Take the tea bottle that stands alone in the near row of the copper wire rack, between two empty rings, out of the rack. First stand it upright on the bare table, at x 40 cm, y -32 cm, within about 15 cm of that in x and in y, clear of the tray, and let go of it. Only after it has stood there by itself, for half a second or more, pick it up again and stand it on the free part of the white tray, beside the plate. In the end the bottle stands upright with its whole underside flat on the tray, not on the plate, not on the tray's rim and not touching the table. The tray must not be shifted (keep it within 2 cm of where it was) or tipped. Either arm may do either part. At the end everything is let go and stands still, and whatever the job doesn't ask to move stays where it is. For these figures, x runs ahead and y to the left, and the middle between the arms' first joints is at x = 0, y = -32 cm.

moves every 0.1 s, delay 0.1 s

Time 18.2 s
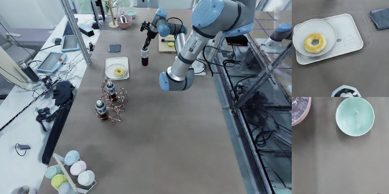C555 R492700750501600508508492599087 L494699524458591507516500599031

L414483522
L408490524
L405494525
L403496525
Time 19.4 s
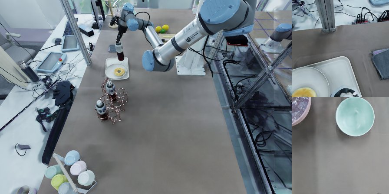C555 R492700750501600508508492599087 L436699539459591507516500599031

L494525502
L499521502
L501518502
L501513501
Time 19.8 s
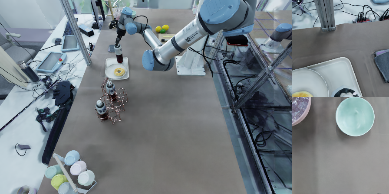C555 R492700750501600508508492599087 L434705539458591507516500599031

L501510501
L501507500
L501505500
L501504500
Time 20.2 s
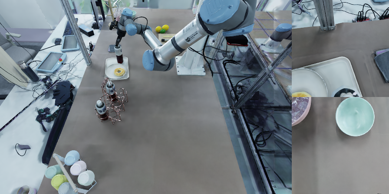C555 R492700750501600508508492599087 L434707540458591507516500599031

L501504500
L501503500
L501503500
hold
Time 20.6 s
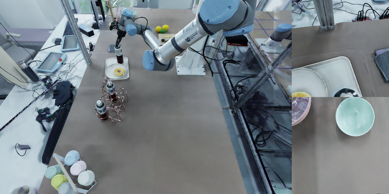C555 R492700750501600508508492599087 L434707540458591507516500599031

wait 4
L500500500
L500501500
L500502500
hold
L500503500
L500503500
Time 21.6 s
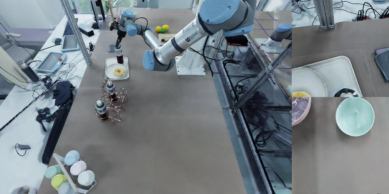C555 R492700750501600508508492599087 L434708540458591507516500599031

L500504500
L500504499
L500500500
hold
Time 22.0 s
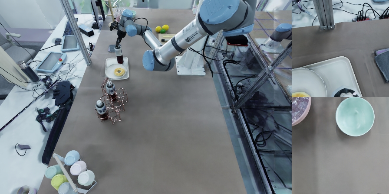C555 R492700750501600508508492599087 L434708540458590507517500599031

L500499500
L501498500
L501497499
L500497499
L500497500500500500525
L500497500500500500525
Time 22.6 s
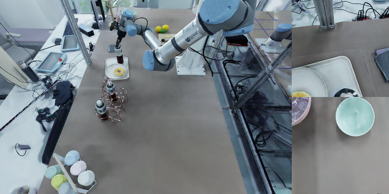C555 R492700750501600508508492599087 L434708540458591507516500599031

L506490499500500500531
L512484498500500500531
L523473495500500500540
L533467493500500500527
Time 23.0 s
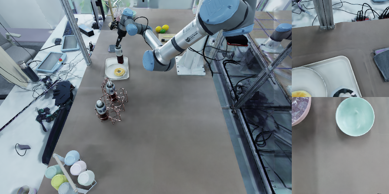C555 R492700750501600508508492599087 L436705540458591507516500599058

L540461492500500500524
L545458492500500500521
L541462492500500500522
L536467493500500500516
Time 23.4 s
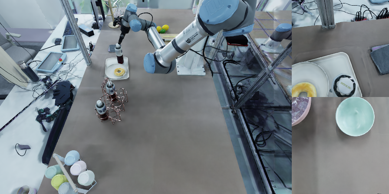C555 R492700750501600508508492599087 L443697538458590507516500599074

L525478495500500500511
L516487496500500500505
L509494498
L505498499
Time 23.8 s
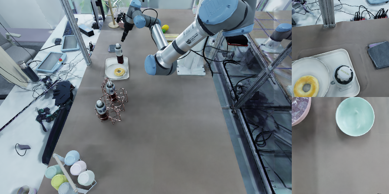C555 R492700750501600508508492599087 L450690537458590507517500599087

L503500499
L502501499
hold
hold
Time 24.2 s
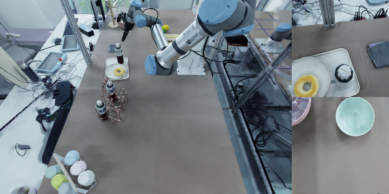C555 R492700750501600508508492599087 L451690537458590507517500599087

hold
hold
hold
hold
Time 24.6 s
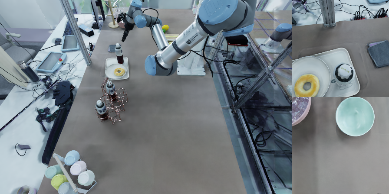C555 R492700750501600508508492599087 L451690537458590507517500599087

hold
hold
hold
hold
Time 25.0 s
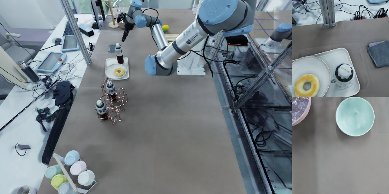C555 R492700750501600508508492599087 L451690537458590507517500599087

hold
hold
hold
hold
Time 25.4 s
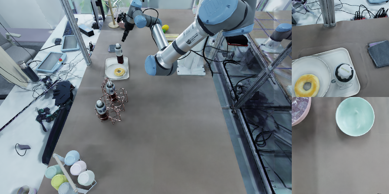C555 R492700750501600508508492599087 L451690537458590507516500599087

done
